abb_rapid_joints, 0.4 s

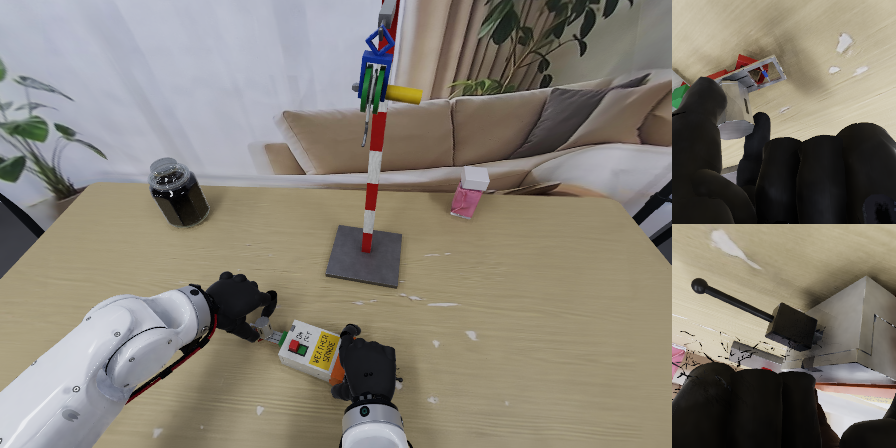R joints -107 -79 49 -100 -107 38 16, 354 -51 29, 35 31 -89, -91 33 -24, 80, tips -22 -88 213, -4 -197 208, -4 -128 129, 4 -129 100, 23 -132 101. L joints 86 -57 -67 -98 63 -16 -29, 420 145 54, -26 -36 -90, 95 -23 -19, 30, tips -17 140 196, -4 172 188, -21 139 96, -6 135 87, 10 128 81. Camera 161 -12 621, 68 1 -74, 0 -100 -1
T_ROB_R: MoveAbsJ [-106.6,-79.5,49.3,-99.9,-106.6,37.8,16.4], vmax, fine, tool0;
T_ROB_R: g_MoveTo 79.5;
T_ROB_R: Set_thumb [-22.2,-87.5,212.7];
T_ROB_R: Set_index [-4.4,-196.7,207.9];
T_ROB_R: Set_middle [-4.1,-128.2,128.6];
T_ROB_R: Set_ring [4.4,-128.6,100.2];
T_ROB_R: Set_little [23.4,-131.8,101.2];
T_ROB_L: MoveAbsJ [86.2,-56.5,-67.4,-97.7,63.2,-16.0,-29.0], vmax, fine, tool0;
T_ROB_L: g_MoveTo 30.1;
T_ROB_L: Set_thumb [-16.7,139.7,195.9];
T_ROB_L: Set_index [-4.3,172.1,187.8];
T_ROB_L: Set_middle [-20.7,138.6,96.1];
T_ROB_L: Set_ring [-5.9,135.0,86.9];
T_ROB_L: Set_little [10.5,127.7,80.7];

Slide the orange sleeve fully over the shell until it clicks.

T_ROB_R: MoveAbsJ [-106.7,-79.4,49.3,-99.8,-106.5,37.6,16.6], vmax, fine, tool0;
T_ROB_R: g_MoveTo 36.7;
T_ROB_R: Set_thumb [-22.3,-87.5,212.7];
T_ROB_R: Set_index [-4.4,-196.8,207.9];
T_ROB_L: MoveAbsJ [86.3,-57.1,-66.7,-97.9,63.8,-15.7,-29.0], vmax, fine, tool0;
T_ROB_L: g_MoveTo 0.0;
T_ROB_L: Set_thumb [-12.8,143.7,194.0];
T_ROB_L: Set_index [-2.0,167.4,185.1];
